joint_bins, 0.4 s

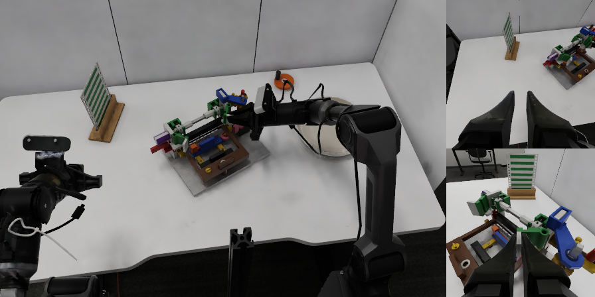R joints 11 121 -70 -85 -58 44, 428 -60 134, 28 90 -33, 96 -30 0, 6. L joints -4 37 -48 -3 58 5, 198 284 296, 71 -9 -69, -13 -99 0, 14. Camera -291 43 1039, 57 -6 -82, -10 -99 0

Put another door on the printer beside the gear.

129 132 127 129 126 126 0 128 128 128 128 128 128 35
